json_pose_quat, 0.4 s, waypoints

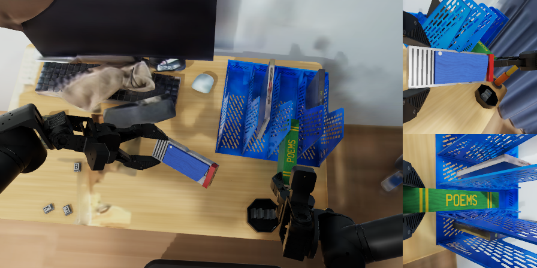R 374 -159 115, 64 -6 -77, -9 -100 0, 34. L 416 183 192, 13 -84 -53, -70 30 -64, 64. Camera 148 61 1071, 34 2 -94, 6 -100 0
{"right": {"position": [0.374, -0.159, 0.115], "rotation": [0.017, 0.939, -0.041, 0.340], "gripper": 0.034}, "left": {"position": [0.416, 0.183, 0.192], "rotation": [0.134, 0.364, -0.795, 0.466], "gripper": 0.064}}

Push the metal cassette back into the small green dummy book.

{"right": {"position": [0.252, -0.163, 0.187], "rotation": [-0.083, 0.955, 0.036, 0.281], "gripper": 0.000}, "left": {"position": [0.416, 0.182, 0.192], "rotation": [0.135, 0.364, -0.795, 0.466], "gripper": 0.023}}
